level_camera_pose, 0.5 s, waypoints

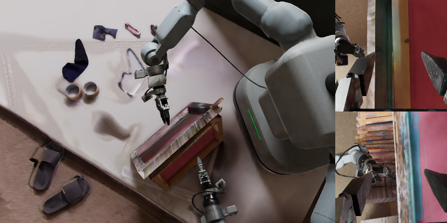R -6 1079 192, 21 30 -93, -24 94 25, 66. L 138 1129 30, -20 30 93, 22 94 -25, 57. Camera 1455, 0 98 22, 100 0 0
R499770298521530407476594525066 L535782258480530593522594475057

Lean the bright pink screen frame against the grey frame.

R496760301521530407476594525101 L537772255479529593522594475101
